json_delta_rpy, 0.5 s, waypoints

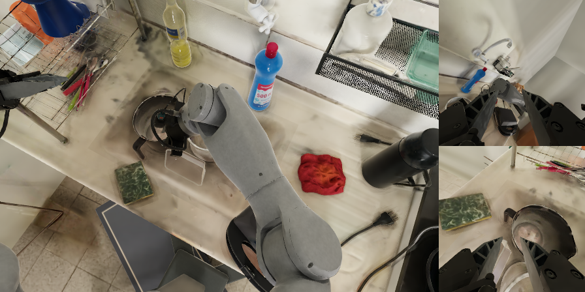R 384 229 158, -19 55 -81, 89 44 8, 31. L 298 323 460, 56 -82 7, -61 -35 71, 42. Camera 191 -45 867, 32 17 -93, 47 -89 0

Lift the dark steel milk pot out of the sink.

{"right": {"position": {"x": -10.2, "y": 31.6, "z": -53.3}, "rotation": {"roll": -0.1, "pitch": 0.0, "yaw": 0.5}, "grip": 0.38}, "left": {"position": {"x": -0.1, "y": 0.0, "z": -0.1}}}
